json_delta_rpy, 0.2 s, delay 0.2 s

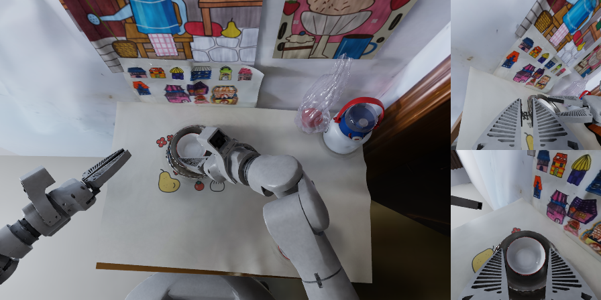R 650 19 70, 40 60 -70, 82 -57 -1, 86. L 610 196 99, 77 -58 -27, -31 -71 63, 20. Base. Camera 413 -87 769, 31 3 -95, 5 -100 -2

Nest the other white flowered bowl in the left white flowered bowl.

{"right": {"position": {"x": -2.6, "y": -4.0, "z": 12.9}, "rotation": {"roll": -0.2, "pitch": 0.1, "yaw": 0.1}, "grip": 0.73}, "left": {"grip": 0.18}}
